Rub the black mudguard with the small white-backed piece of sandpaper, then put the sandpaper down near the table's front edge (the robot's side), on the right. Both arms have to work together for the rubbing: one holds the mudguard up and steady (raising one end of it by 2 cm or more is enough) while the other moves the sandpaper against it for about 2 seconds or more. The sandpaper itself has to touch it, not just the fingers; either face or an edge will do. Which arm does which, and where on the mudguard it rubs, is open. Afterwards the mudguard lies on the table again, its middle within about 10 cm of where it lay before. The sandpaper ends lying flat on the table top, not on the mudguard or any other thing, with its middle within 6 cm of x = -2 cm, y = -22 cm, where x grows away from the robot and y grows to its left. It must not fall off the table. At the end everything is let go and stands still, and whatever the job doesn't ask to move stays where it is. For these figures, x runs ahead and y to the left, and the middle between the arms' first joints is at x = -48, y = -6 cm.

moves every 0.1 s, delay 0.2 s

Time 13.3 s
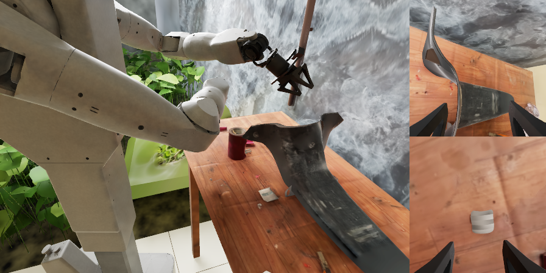C533 R503648486479598500501500600045e491581381 L584579444576558471524432430059e466571533

hold
hold
hold
hold
hold
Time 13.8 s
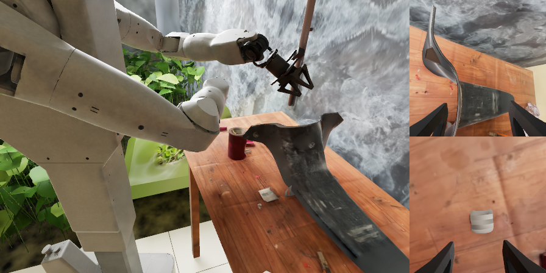C533 R503648487479598500501500600045e491581382 L584580443576558471524433430059e466571533

hold
R495506501500497501500
R491511502499495502500
R489512502499496503500
R489510503500498503500
R493508502500498502500
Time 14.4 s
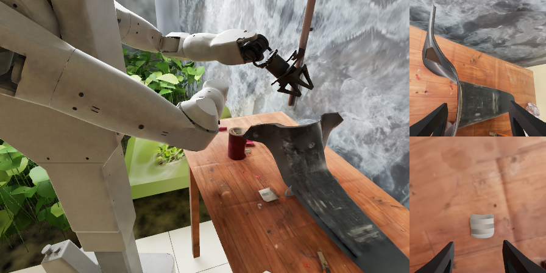C533 R501652487478597498496501600045e490582383 L584580443576558471524433430059e466571533

R495508501
R494507501500499501500
R495507501
R496508500e492508502
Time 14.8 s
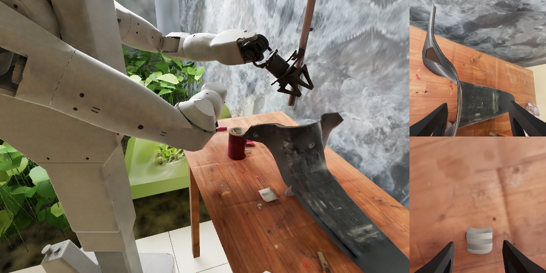C533 R499654488476597498494500600045e488583384 L584580443576558471524433430059e466571533

R498507499e492508502
R496505499
R498502499
hold
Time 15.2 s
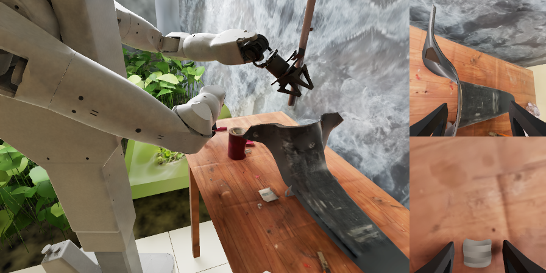C533 R498657488476597498493500600045e486585385 L584580443576558471524433430059e466571533

hold
R498501499
R496502499
R497501500
R498501500
R499500500500500501473
R498500500500500501473
